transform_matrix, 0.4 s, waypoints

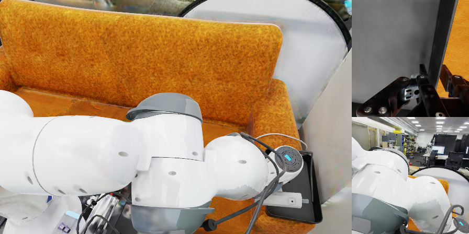R 390 -579 183, 28 -8 -96, -17 98 -13, 25. Camera -74 -383 1065, 57 20 -79, 33 -94 0
matrix: -0.946 -0.171 0.277 0.390 -0.199 0.977 -0.077 -0.579 -0.257 -0.128 -0.958 0.183; gripper: 0.025

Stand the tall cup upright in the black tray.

matrix: -0.945 -0.170 0.280 0.391 -0.201 0.976 -0.085 -0.581 -0.259 -0.137 -0.956 0.183; gripper: 0.030
